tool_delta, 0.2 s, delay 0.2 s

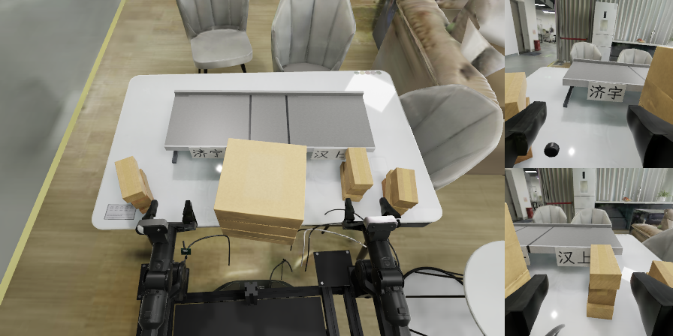R 330 771 324, -2 10 99, 100 -3 3, 84. L -244 769 318, 0 7 100, 100 -4 0, 84. Camera 954, -1 87 50, 100 1 0

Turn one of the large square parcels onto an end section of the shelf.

R511500528501476500448 L508501529501475501447
